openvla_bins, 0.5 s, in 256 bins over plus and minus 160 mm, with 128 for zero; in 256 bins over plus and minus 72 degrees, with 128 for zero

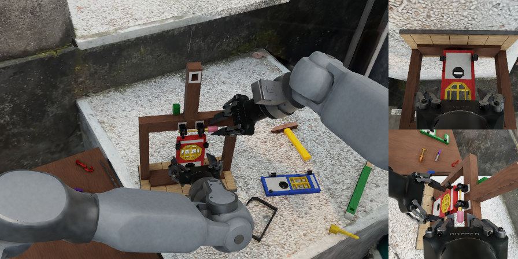R 43 -3 967, -63 28 73, -15 -96 25, 25. L -9 68 1014, -20 -35 92, -98 8 -18, 81. Camera 869, 7 -72 -69

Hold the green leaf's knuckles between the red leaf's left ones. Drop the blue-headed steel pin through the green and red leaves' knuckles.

146 119 107 128 128 128 65 132 138 98 128 128 127 204
